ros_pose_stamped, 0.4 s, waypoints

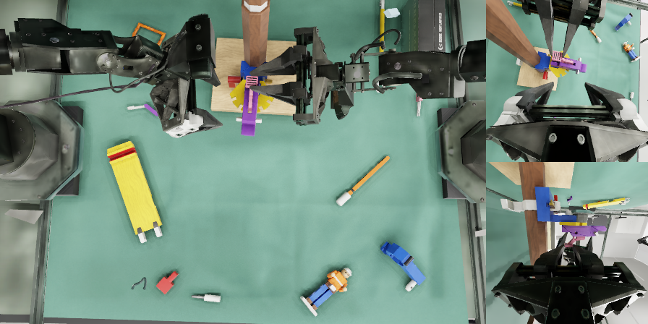R 91 3 176, 3 96 -27, -100 2 -4, 19. L 60 73 167, -5 -62 -78, -99 -8 13, 73. Camera -154 8 795, 17 3 -98, 1 -100 -3
right_pose: {position: {x: 0.0913, y: 0.0027, z: 0.1756}, orientation: {x: -0.568, y: 0.559, z: 0.410, w: 0.443}}
right_gripper: {position: 0.0195}
left_pose: {position: {x: 0.0597, y: 0.0732, z: 0.1668}, orientation: {x: 0.709, y: -0.622, z: 0.199, w: 0.266}}
left_gripper: {position: 0.0733}

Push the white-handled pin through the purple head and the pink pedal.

right_pose: {position: {x: 0.0930, y: 0.0020, z: 0.1733}, orientation: {x: -0.569, y: 0.563, z: 0.406, w: 0.441}}
right_gripper: {position: 0.0064}
left_pose: {position: {x: 0.0598, y: 0.0733, z: 0.1666}, orientation: {x: 0.709, y: -0.622, z: 0.200, w: 0.266}}
left_gripper: {position: 0.0744}
